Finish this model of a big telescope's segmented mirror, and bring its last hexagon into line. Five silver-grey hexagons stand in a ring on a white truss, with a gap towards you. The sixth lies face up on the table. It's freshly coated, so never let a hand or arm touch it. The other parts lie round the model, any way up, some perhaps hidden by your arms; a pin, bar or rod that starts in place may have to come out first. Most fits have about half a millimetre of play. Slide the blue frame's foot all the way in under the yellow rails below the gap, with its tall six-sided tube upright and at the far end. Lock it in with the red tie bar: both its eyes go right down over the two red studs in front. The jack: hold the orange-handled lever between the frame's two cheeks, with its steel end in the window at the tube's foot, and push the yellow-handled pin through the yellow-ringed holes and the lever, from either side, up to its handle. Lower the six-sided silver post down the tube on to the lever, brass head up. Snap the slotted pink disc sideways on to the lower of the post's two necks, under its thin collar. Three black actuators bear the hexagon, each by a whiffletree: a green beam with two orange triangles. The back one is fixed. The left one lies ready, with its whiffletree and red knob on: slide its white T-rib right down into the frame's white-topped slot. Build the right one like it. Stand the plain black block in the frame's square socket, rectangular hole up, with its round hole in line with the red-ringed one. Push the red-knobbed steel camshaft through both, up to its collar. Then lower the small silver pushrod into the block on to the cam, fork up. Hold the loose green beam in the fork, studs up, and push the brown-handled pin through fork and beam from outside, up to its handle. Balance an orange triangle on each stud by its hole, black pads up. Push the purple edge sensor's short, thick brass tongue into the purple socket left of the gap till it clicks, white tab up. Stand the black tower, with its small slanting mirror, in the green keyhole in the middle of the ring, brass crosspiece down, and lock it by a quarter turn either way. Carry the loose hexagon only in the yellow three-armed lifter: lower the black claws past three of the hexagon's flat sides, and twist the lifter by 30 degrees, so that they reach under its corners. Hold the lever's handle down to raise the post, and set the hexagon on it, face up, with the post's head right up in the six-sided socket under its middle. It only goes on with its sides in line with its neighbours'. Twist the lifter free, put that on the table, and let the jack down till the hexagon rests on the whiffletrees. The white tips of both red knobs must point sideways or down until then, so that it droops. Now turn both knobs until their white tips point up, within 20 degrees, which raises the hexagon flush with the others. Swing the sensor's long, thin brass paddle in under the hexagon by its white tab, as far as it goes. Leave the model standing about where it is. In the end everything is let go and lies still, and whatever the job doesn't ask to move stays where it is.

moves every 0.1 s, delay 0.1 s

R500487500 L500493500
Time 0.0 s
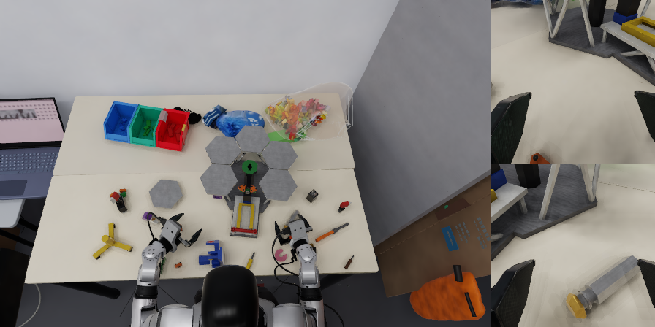C562 R540766340473537589595496531082e553753257 L459760334560532573578498437082e431749257

R500475500 L500485500
R500464500 L500479500
R500462500 L500475501
R511466494501502499500 L488477498501497501500
R521470489501503497500 L476478496501493502500
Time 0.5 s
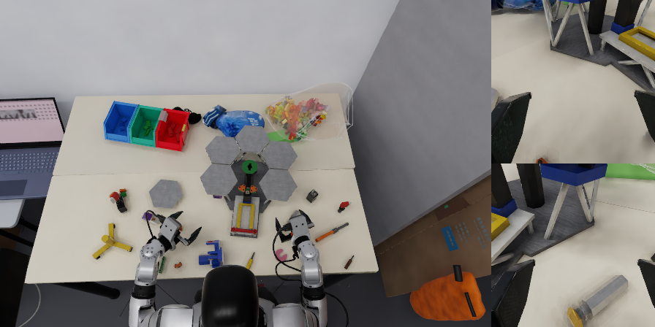C562 R540755340473537589595495531082e555752260 L458754334560532574578499437082e430748258

R524475488502504496500 L473480496501492502500
R524474488502502495500 L470481495501492503500
R525472486503502494500 L467481494502492504500
R527470485503502492500 L465480493502491505500
R525470486504500493500 L464478492502491505500
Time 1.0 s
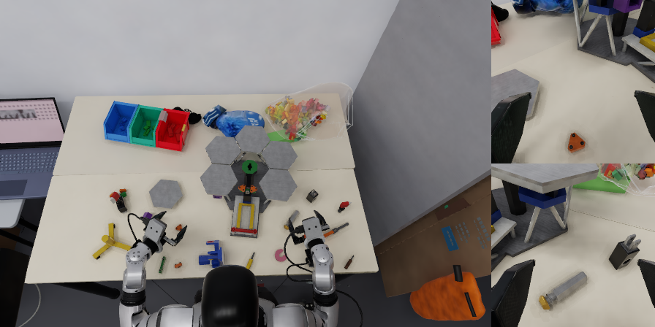C562 R551743335479536591595486527082e561747259 L446746332548534581585504447082e426744255

R523469487504499493500 L463478492502491506500
R521470489504499494500 L464478493503492506500
R518473491504499494500 L465478493504492506500
R515477492504498495500 L463478493504492506500
R514479494504498496500 L463478494504492506500
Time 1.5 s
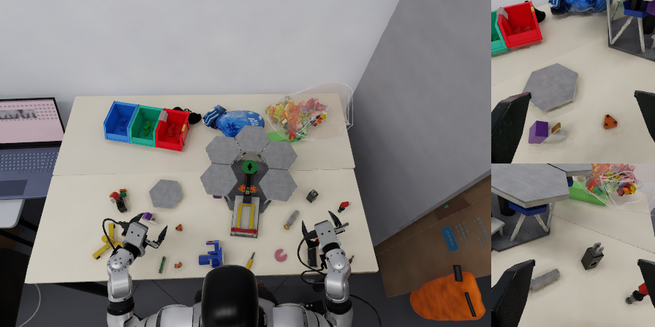C562 R559732330480534592592474529082e567741256 L431738328535535587590514458082e423739251

R513481494503497496500 L464478494504493507500
R511483495502497496500 L466480495504493507500
R510486495502498497500 L470482495504494506500
R508491497 L475485496504495505500
R506495499 L479487496503496505500
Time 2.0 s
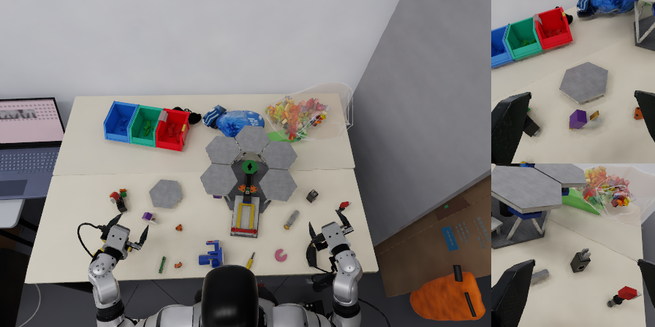C562 R562726328477532592589468534082e570736254 L419730326525533591591523466082e420735249

R505497500 L482489497503496504500
R504498500 L485491497502497504500
R504498500 L489494498501498503500
R504498500 L490495498501498502500
R504498500 L490494498501498502500
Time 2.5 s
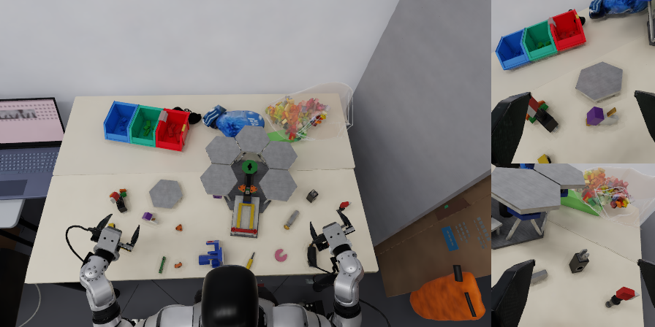C562 R562725328477531592589468533082e570736253 L413727325521531593591528470082e420734248

R502499500 L489494497501498503500
L488495497501498503500
L490495498501498503500
L492495498
L495497499
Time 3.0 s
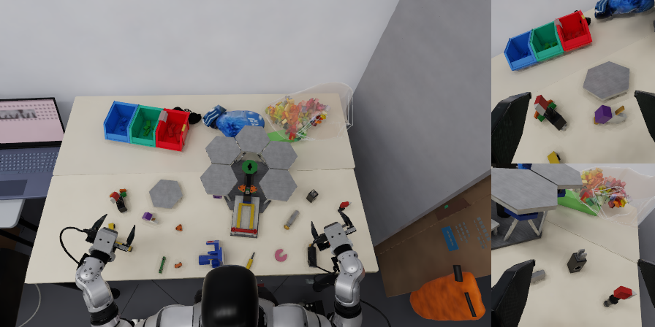C562 R563725328477531592589468533082e570736253 L411726324519529594591531472082e420733248

L496498499
L496498499
L497498499
L497498499
hold
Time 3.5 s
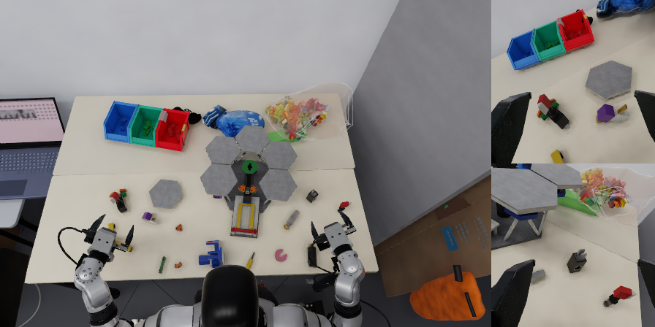C562 R563725328478531592589468533082e570736253 L410725324518530594591532473082e419733247

hold
hold
hold
hold
R489503502498492501460 L513504499498508500460
R477507504496484502460 L526508498497516499460
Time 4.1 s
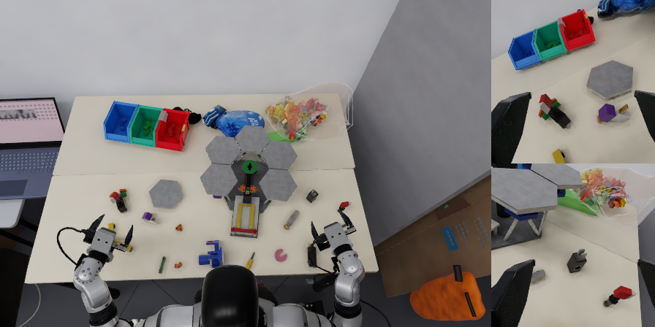C562 R563725328477531592589468533075e570736254 L410725324518530594590532472075e419733247

R468511505494477502460 L535512497496522499471
R465512504493476502476 L539514496496524498491
R464514503492476501488 L540514494496525498500
R464515502492476501500 L541514493496525497500
R465517500491477500500 L541514492496524497500
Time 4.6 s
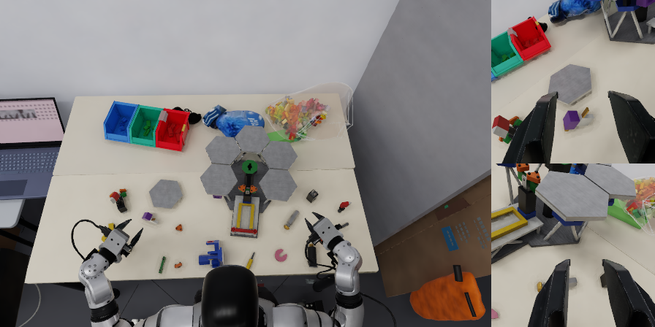C562 R550729329450539578574473561025e572733257 L423730322546536582578529444040e419733248

R465518499491477499500 L542514491496524496500
R465519498490477498500 L542515489496524495500
R466520498490477497500 L543515488496525494500
R468525496489478496500 L542517487496524493500
R470527496488479495500 L541518486496523492500
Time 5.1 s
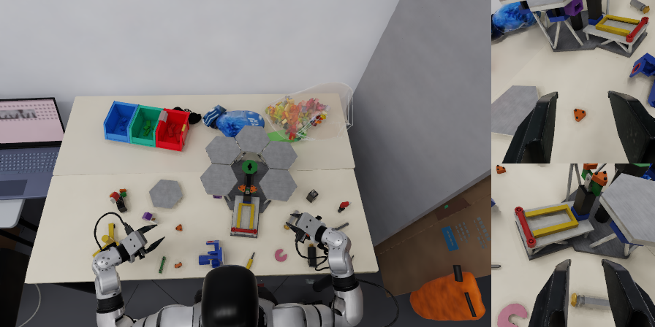C562 R536736329430550551548480586025e572729265 L440737319572538558555521419040e420734250

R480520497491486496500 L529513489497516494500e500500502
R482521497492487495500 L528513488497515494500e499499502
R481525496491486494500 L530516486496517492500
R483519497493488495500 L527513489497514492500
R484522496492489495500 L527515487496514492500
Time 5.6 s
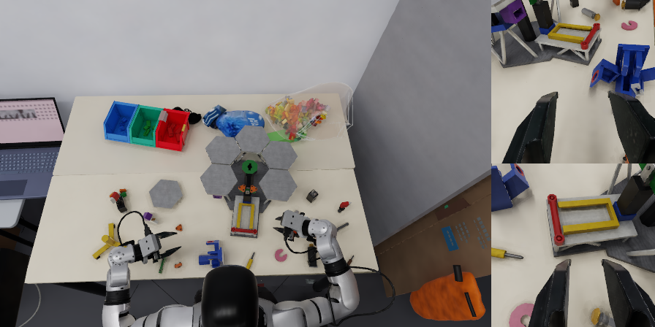C562 R527745328425561527526489596025e570728273 L453745314586535536534513407040e420735252

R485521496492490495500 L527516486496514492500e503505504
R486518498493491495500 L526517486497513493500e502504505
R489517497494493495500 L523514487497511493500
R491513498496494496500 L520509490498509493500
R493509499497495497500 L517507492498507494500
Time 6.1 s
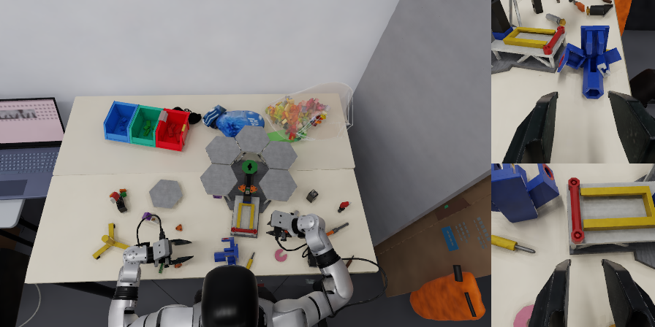C562 R522754326428569511514498599025e568729279 L462752308594530519518505402040e421738254

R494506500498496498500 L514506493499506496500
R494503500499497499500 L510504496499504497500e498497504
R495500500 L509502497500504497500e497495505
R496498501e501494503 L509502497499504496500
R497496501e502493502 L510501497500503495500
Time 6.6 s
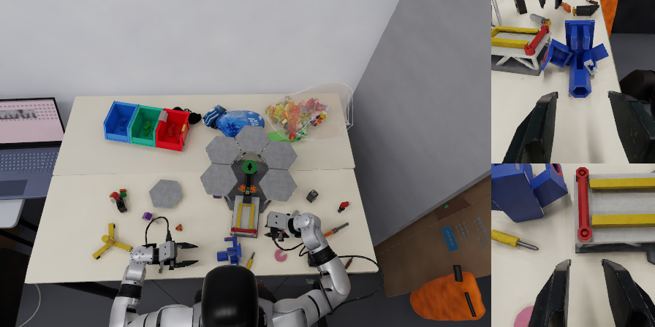C562 R520757325430571506510501599025e566729281 L466756306595528511511502401040e422738255

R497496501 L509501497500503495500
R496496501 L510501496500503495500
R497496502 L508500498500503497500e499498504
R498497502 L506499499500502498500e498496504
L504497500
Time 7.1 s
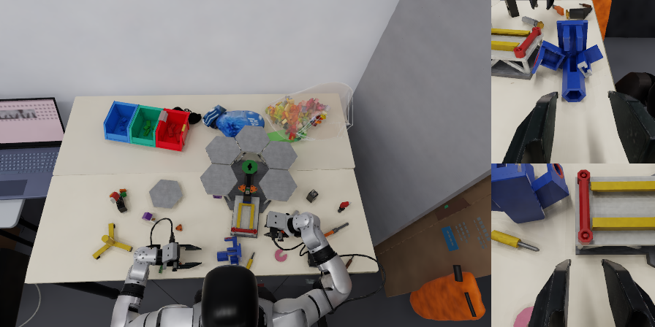C562 R520756326430571506509501600025e567728281 L468757304596526508508500400040e422739256

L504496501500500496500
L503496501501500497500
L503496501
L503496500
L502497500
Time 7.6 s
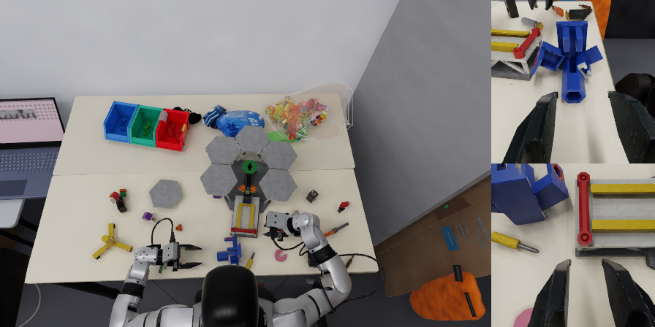C562 R519756326430571506509501600025e567728281 L469757305597525508508500400040e422738256

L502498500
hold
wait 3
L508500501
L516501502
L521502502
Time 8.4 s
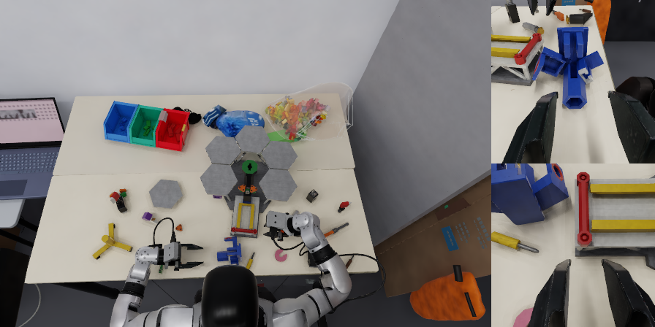C562 R520756326430571506509501600025e567728281 L471756305597522508508501400040e422738257

L522505502
L522504502499500501500
L522505502
L522504502
L522505502
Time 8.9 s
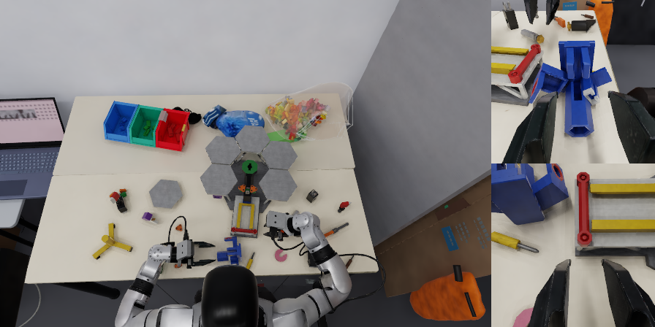C562 R520756326430571506509501600025e567728281 L481756307597521508508501400040e424741259

R495506501 L522505501499500502500
R489511501 L521505501
R491510501 L514504500
R492510501501500499500 L512504500
R491510501 L512504501
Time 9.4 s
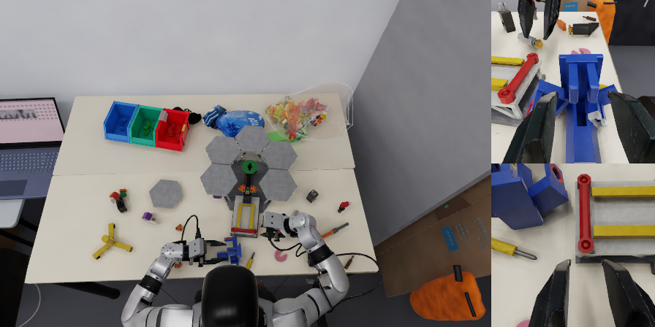C562 R517759326429570506509501600025e565730282 L489757308597522508509500400040e427744263

R490510501 L513503501500500501500
R491509501 L511504500
R493508501 L510504500
R495507501 L508504500
R495507500 L508504500
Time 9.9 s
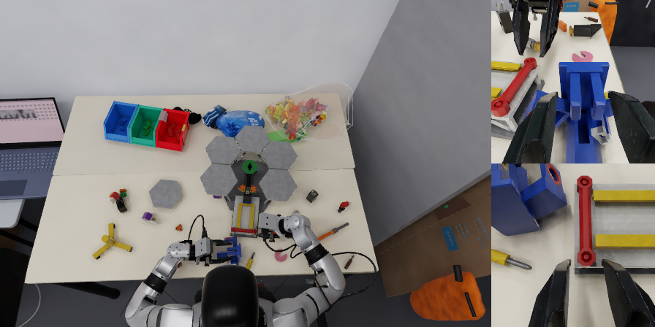C562 R513762326429570506509500600025e564732283 L493758309597522509509500400040e428745264

R494507500 L508504499
R494506500 L508504499
R496505500 L505503499
R498502500 L502502500
R499501500500500500476 L501502500500500501460
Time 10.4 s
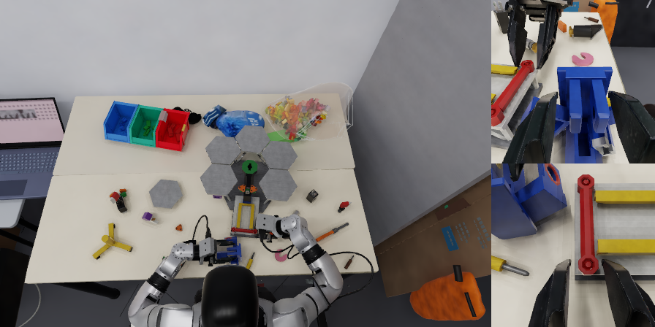C562 R512764326429570506509500600025e563733283 L496758309597522509509499400040e430746265

R499501500500500500476 L501502499500500501460
R499501500500500500487 L501502499500500501476
R499501500500500500487 L501502499501500501477
R499501499500500500487 L501501499500501501477
L500501499500501501477
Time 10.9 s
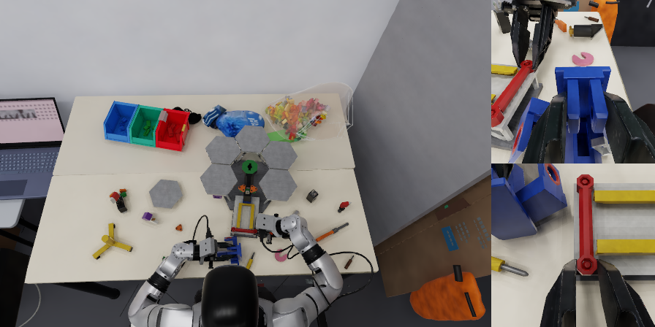C562 R512764327429570507509500600015e563733283 L496758309597522509509500400024e430747265

hold
hold
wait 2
R499499500 L499498499
R499497500 L498495498
R499496499 L498494498
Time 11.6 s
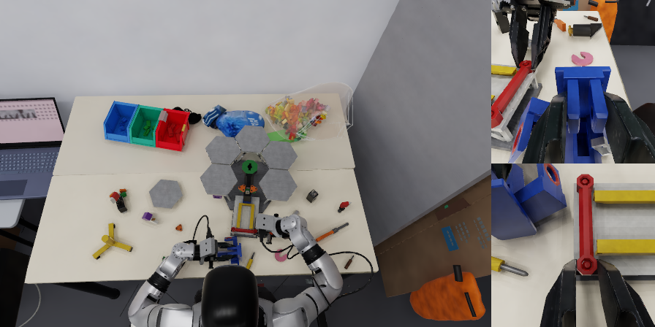C562 R512764327430571507509500600015e562733283 L496758309597523508508500400024e430746265

R499494500 L497492499
R499492500 L498490498
R499492500501500502490 L498489499
R499490501 L498488499501499497490
R500489501 L498488499
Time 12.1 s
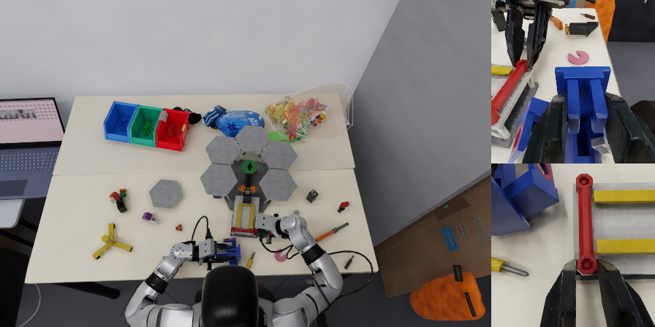C562 R512763327430571507510500599015e563733284 L495757307597525507508499400024e428745265

R500490501 L498488499
R499489501 L498488499
R499488501 L498488498
R499488501 L498489498
R501493501 L499491500
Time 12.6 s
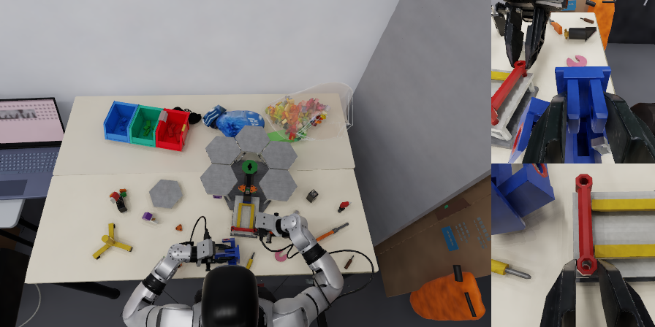C562 R511761327429570508510500599015e563732284 L495754306597525508508500400024e427744264

R501495500 L499494501
R501495500 L500495501
R501496501 L500495501
R501496501 L500495501
R500497501 L499497501
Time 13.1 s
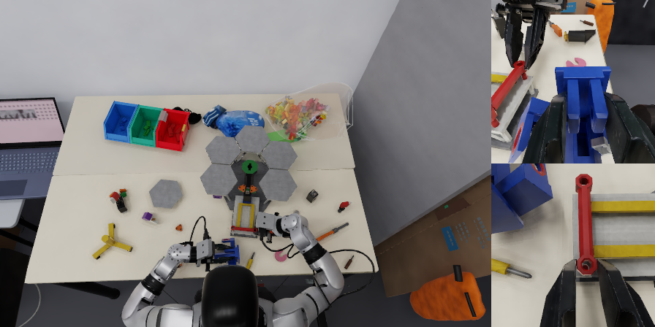C562 R511760327429570508510499599015e563732284 L495753306597524508509500400024e427743264

R500498500 L500498501
hold
hold
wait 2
R504486497498499503490 L502497500503504501490
R509472495497498506490 L504494499506508502490
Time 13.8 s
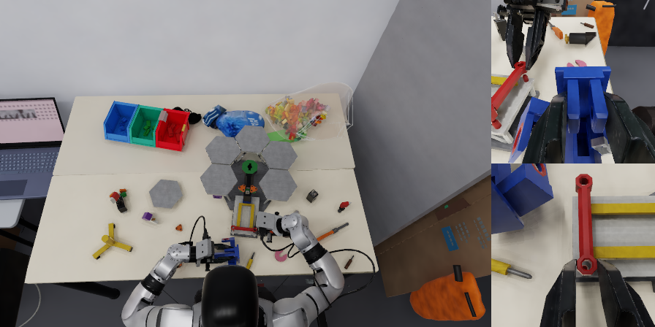C562 R512759327429570508510500599015e563731284 L494752306597523508509500400024e427743264

R512461493495497508490 L506492497508511503490
R506472495496498506490 L504497497506508503490
R511474493495499509490 L504498497507509504490
R518474490493499512490 L504498498508511505490
R521473490494499512490 L505497498509511505490
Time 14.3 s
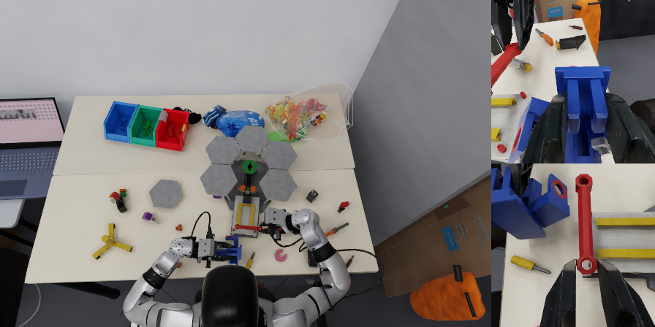C562 R516746324422562501506507600015e566727283 L497748306597525498495510401024e427742269

R524490497497501514490e509495487 L504498498509510505490
R529508503499504514490e506503485 L505498497509511505490
R531517506500506514490 L505498498509511505490
R530520505503507512490 L504499497510511506490
R532521505505508510490 L504499498511512506490
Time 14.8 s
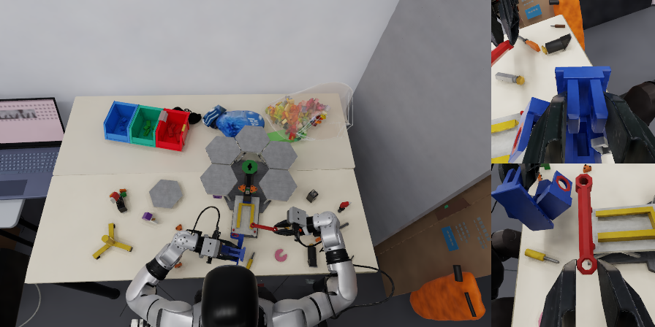C562 R528746324411546502508513599015e569727277 L499746304593533485477523405024e429740276

R528518504506507507490 L504499498510510505490
R528515502507507505490 L504500499511511506490
R530513499507507503490e502501494 L504500498512513508490
R528511498507507502490e503498494 L504500499515514509490
R522510497506506501490 L503502499515514510490
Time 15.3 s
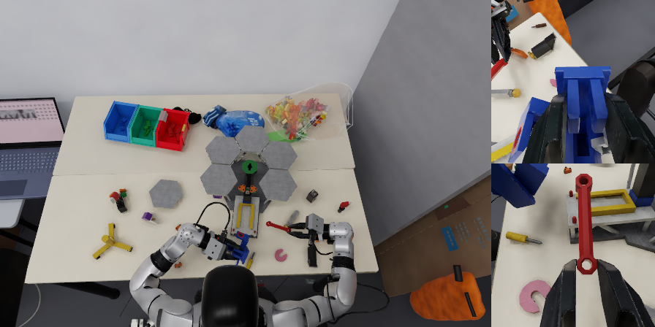C562 R540752325408536515518504598015e569731274 L501745303586544475457535417024e431737283

R512509497503504501490 L503504500515513510490
R506506498 L503504501516513511490
R502503499 L502505501516513511490e505479517
R501502498 L502506502516512511490e504477517
R501502498 L501508502515512512490
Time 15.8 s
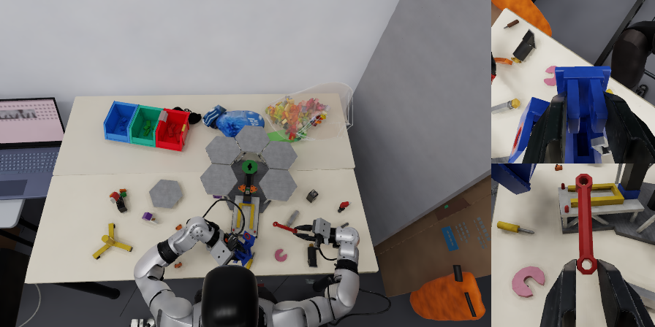C562 R544754325408534521522499598015e569731273 L502745302571563470435544438024e434731291

R501502499e502493501 L502508503515511511490
Re503492502 L501508506516511512490
R501502499 L501508506516511512490e509478513
L500508508517510513490e509475513
L499510508517509513490
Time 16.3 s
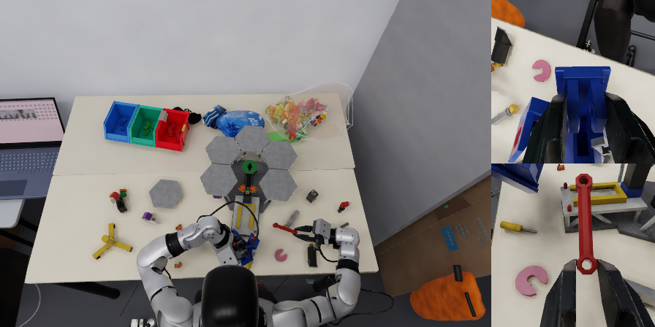C562 R544755324408534520521501598015e570730273 L502748302553580473417542463024e438724297

L500512508516508513490
L500510509517509513490
L499509511518508514490e514477509
L499509513518508514490e514473508
L499511512518507514490
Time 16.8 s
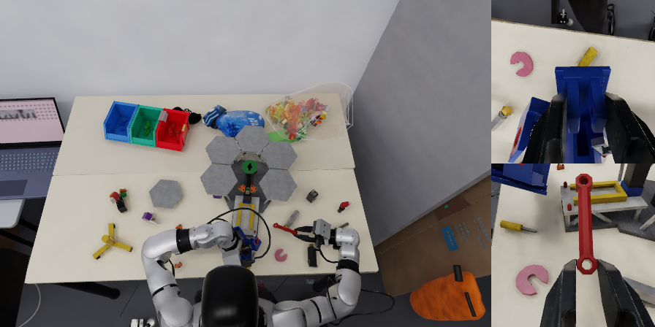C562 R544755324408534520522501598015e570729273 L502752304532594487406531486024e443716301

Re501494502 L499512512517506513490
Re502493502 L499510514519506513490
L499507515520506513490e519479504
R500502500 L499507516520506513490e520476503
L499507516519505512490
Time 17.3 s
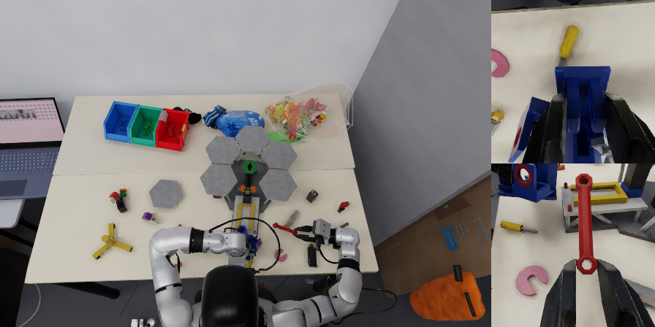C562 R544755324408534520521500598015e570728274 L502756307512599507401511505024e450709304

L499507513513502508490
L499504512510500503490
L500503510507499501490e506489499
L502504509506500500490e507488499
L502506508505499501490
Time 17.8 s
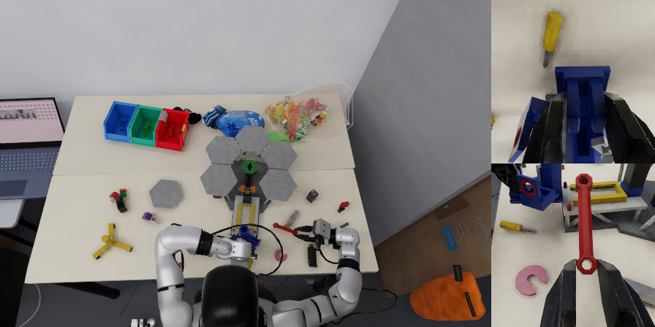C562 R544755324408534520521501598015e570728274 L501759309503598520401501511024e455705304

L501506506503499501490
L502501507503498500490
L501501506
L501501506
L501500505
L501500505
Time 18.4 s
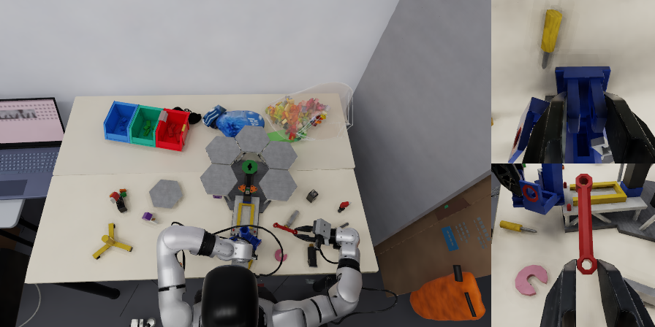C562 R544755324408534520522501598015e570728274 L501761309502598521401500511024e457703304

L500500505
L500500504
L500500504
L500499507
L500499509502497499490
L500499507
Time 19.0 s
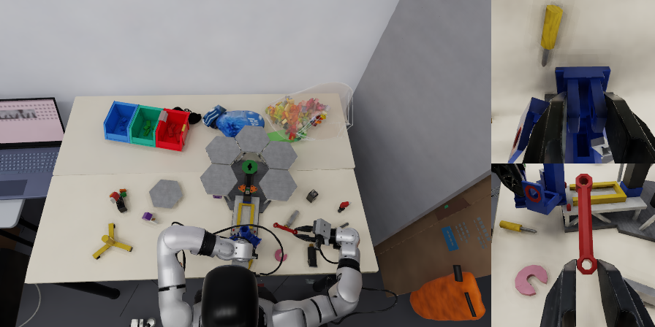C562 R544755324408534520522500598015e570728274 L501761310502598522401500510024e457703305

L500498504
L500498504
L500498503
L501498504
L501499506
L501499507
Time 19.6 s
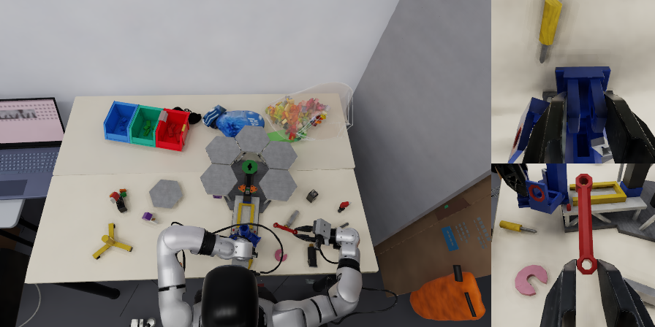C562 R544755324408534520522500598015e570728274 L501761311502597522400500509024e457703304

L501499506e502493499
L501499505e502493499
L500499505
L501499504
L501499504
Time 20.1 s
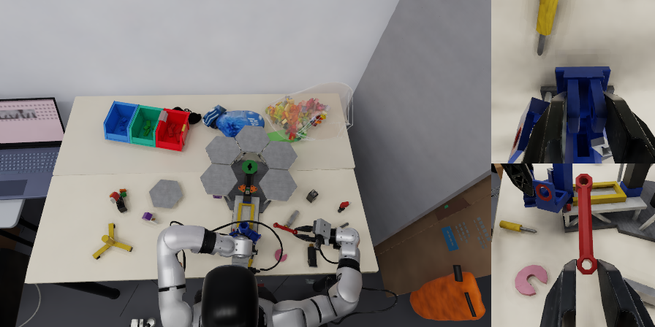C562 R544755324408534520522500598015e570728274 L501761314502597523400500509024e457702304

L501499505
L501500505
L501500504
hold
hold
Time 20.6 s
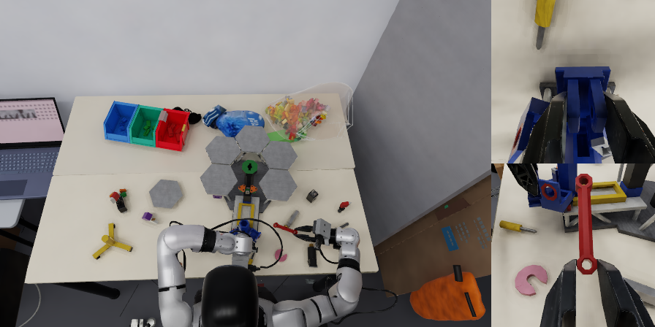C562 R544755324408534520522500598015e570728274 L501761315502597523400500508024e457702304

hold
hold
L501500502
L501499505
L501499507
L501499508
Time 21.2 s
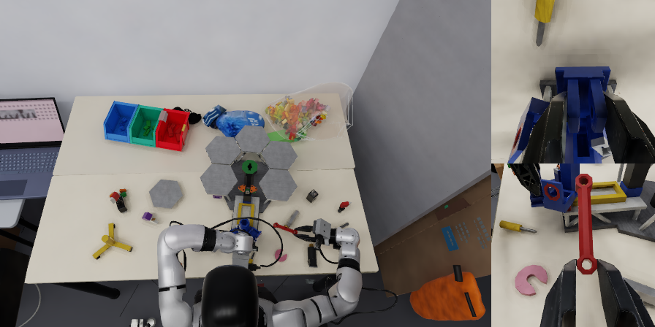C562 R544755324408534520522500598015e570728274 L502761316502597524400500509024e458702304

L501499509
L501499508
L501499508
L501499509
L501499508
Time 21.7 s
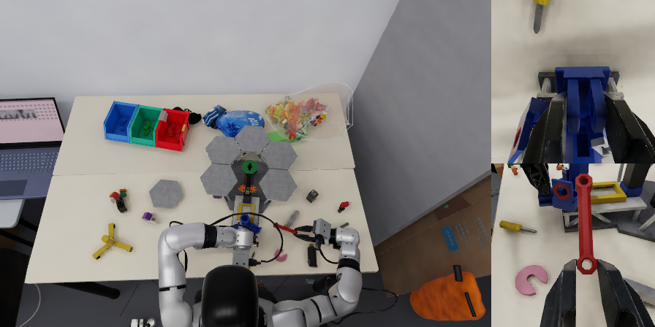C562 R544755324408534520522500598015e570728274 L502761320502597523400500509024e458702304

L501499508
L501499508
L500500507
L500500508
L501499508
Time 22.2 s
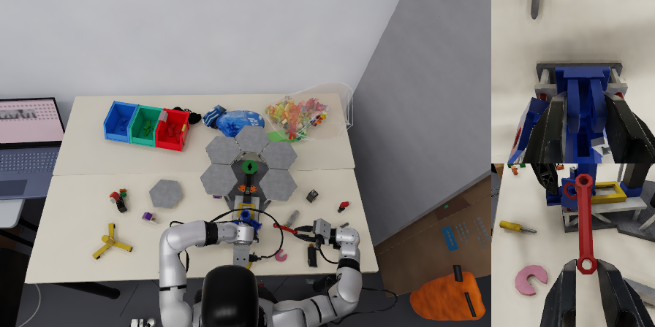C562 R544755324408534520522500598015e570728274 L502761323502597523400500509024e459702305

L501500507
L500500508
L500499509
L500500508
L501500507
